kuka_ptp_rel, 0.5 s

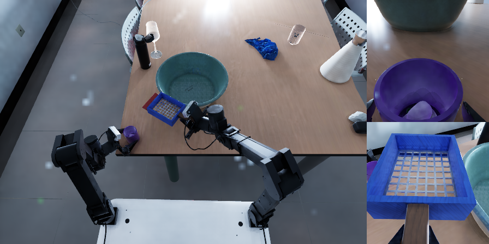R joints 29 95 56 14 -26 -12, 378 -5 175, 49 78 -39, 85 -53 1, 20. L joints 18 116 28 64 64 22, 362 263 40, 67 -72 -19, -73 -68 1, 86. Camera -127 -28 980, 52 3 -85, 2 -100 -2

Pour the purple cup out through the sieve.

R: PTP_REL {A1 -7.65, A2 8.55, A3 11.64, A4 -6.33, A5 -7.99, A6 -4.31}
R: GRIP(0.0)
L: PTP_REL {A1 -0.37, A2 0.30, A3 0.35, A4 -0.09, A5 -0.03, A6 -0.07}
L: GRIP(49.8)
